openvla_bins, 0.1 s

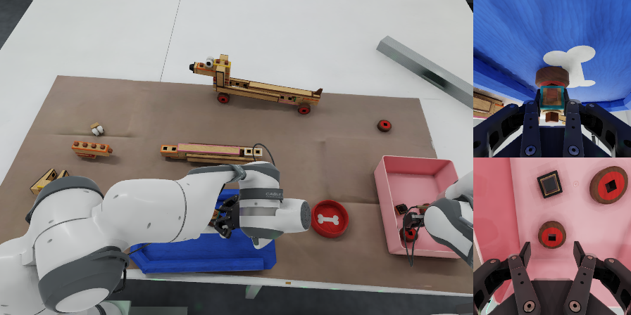R 563 220 933, -2 52 86, 100 5 -1, 65. L -70 189 968, -70 14 70, -30 83 -47, 32. Camera 975, 2 -51 -86

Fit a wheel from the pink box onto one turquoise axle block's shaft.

128 128 128 128 128 128 191 127 128 129 125 130 127 0
